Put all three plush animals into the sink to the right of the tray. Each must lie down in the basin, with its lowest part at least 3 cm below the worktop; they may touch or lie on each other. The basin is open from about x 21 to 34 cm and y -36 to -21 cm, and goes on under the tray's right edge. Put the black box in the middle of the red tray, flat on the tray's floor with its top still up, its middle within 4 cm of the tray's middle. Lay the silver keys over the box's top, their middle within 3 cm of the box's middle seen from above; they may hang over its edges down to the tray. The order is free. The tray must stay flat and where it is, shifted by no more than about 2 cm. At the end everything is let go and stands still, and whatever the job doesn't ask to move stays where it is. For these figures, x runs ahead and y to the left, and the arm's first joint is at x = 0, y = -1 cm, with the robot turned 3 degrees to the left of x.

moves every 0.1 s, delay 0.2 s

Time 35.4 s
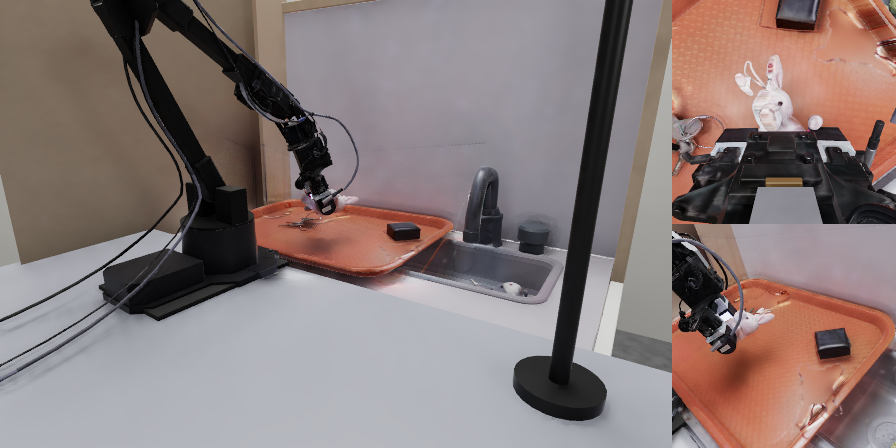C516 R496547433533594509468502595032

hold
R509503493500493500500
R518505486499487500500
R527503481500488499500
R530501481501486498500
R519501487501494499500
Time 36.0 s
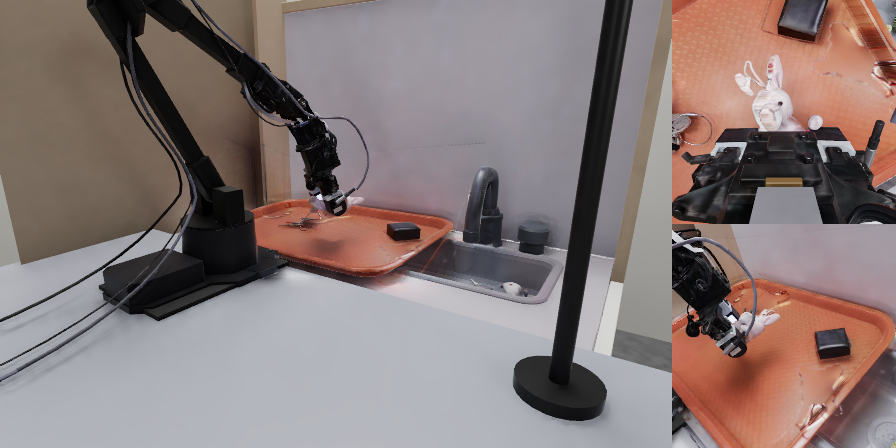C516 R499547431531594511456504590032

R519502486500494499500
R525503483499486499500
R530503478500486500500
R529503478500485500500
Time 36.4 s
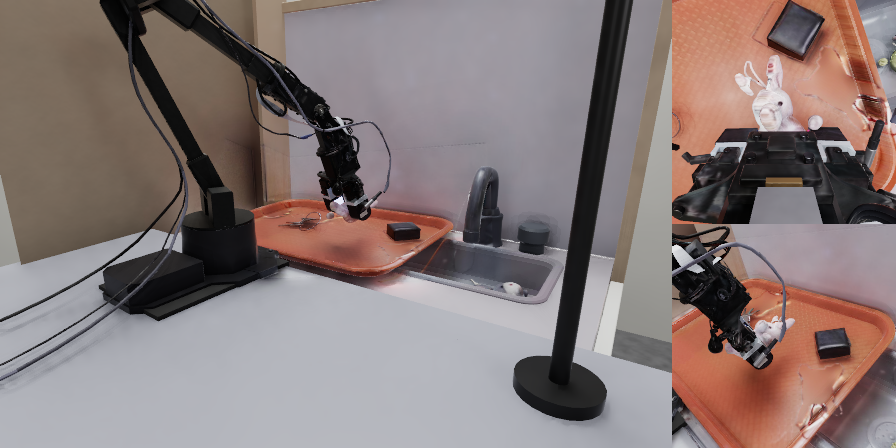C516 R507548426529594518438504579032

R528504478500486500500
R528504478500485500500
R528504478501485500500
R529503479501485500500
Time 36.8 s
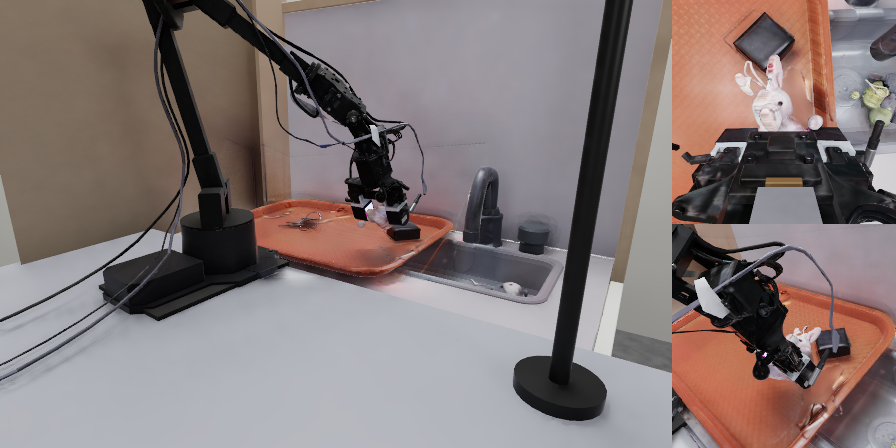C516 R521548417525593525419507558032

R528504479500484500500
R528504479500484500500
R527506482501484500500
R527508485501484500500
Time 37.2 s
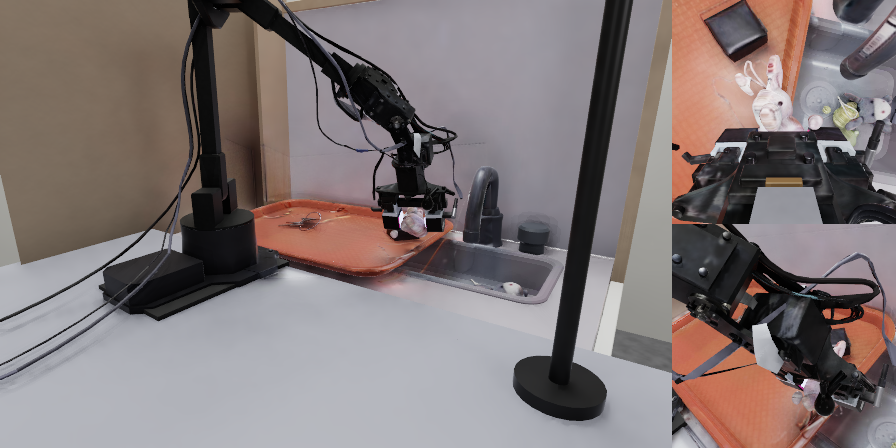C516 R532549409518593531406507534032

R525511489500483500500
R524513490500482500500
R522516498500482501500
R521519505500482500500
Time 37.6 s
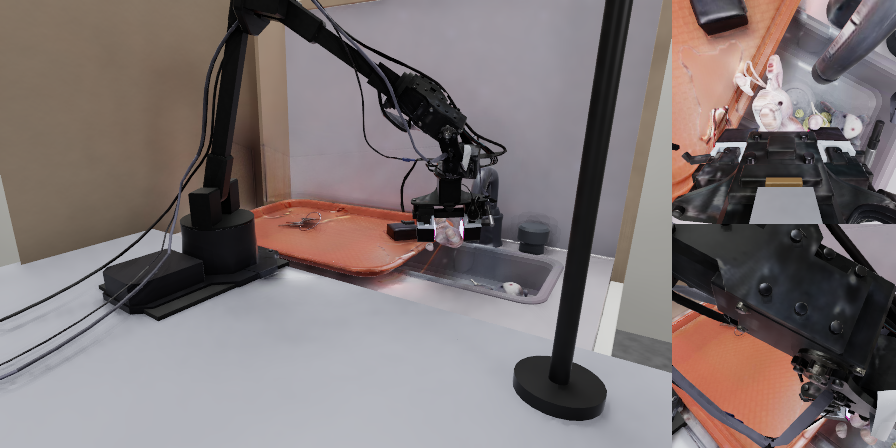C516 R542552404511593535401508509032

R517525511500482500500
R513528513499484501500
R506519511499489502500
R499517509499494501500
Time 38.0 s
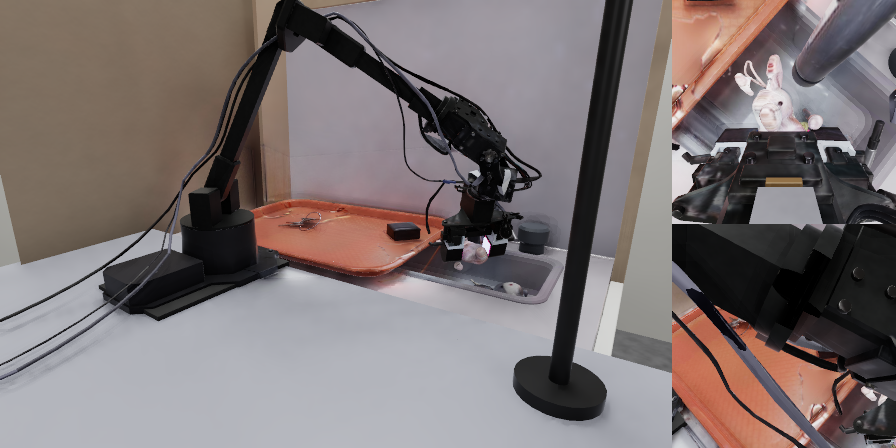C516 R550559405503592538401509486032

R496519506499497500500
R495519506
R495518507500498502500
R493516506
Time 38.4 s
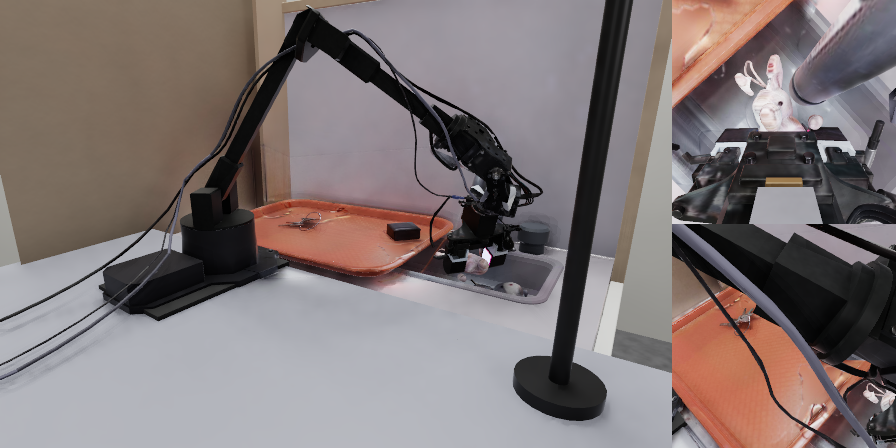C516 R552564408500592538403509478032

R494513505
R494511504
R494511504
R494510504
